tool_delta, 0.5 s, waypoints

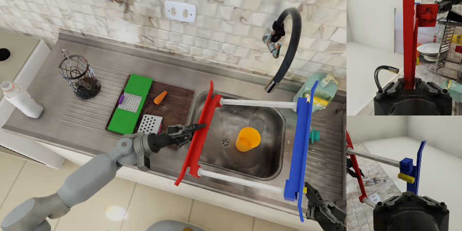R 343 608 78, -56 -48 67, 52 -84 -17, 0. L 99 677 263, 90 -42 14, 44 88 -19, 22. Camera 1025, 0 91 41, 100 0 0

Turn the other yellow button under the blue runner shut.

R504502517500500500500 L500500500500500500478
